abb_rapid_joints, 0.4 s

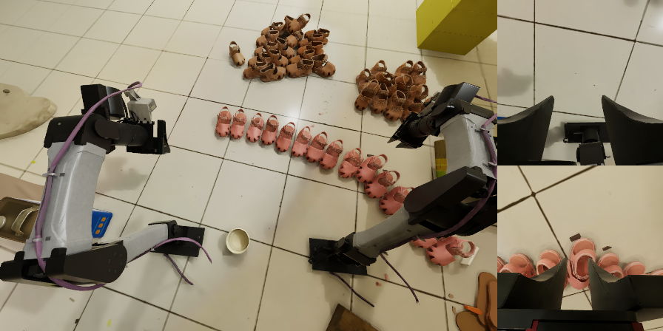R joints -25 116 104 -54 3 7, 411 -507 132, 35 -23 -91, -54 -84 0, 30. L joints 10 78 82 -68 5 9, 278 350 228, 45 0 -89, -1 -100 0, 68. Camera 57 4 728, 34 7 -94, 9 -100 -4
T_ROB_R: MoveAbsJ [-24.8,116.0,103.9,-53.6,3.5,7.3], vmax, fine, tool0;
T_ROB_R: g_MoveTo 30.2;
T_ROB_L: MoveAbsJ [10.1,77.7,82.3,-68.1,4.8,9.4], vmax, fine, tool0;
T_ROB_L: g_MoveTo 68.1;

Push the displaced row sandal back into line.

T_ROB_R: MoveAbsJ [-25.4,119.9,106.1,-54.7,2.8,6.8], vmax, fine, tool0;
T_ROB_R: g_MoveTo 30.1;
T_ROB_L: g_MoveTo 68.8;
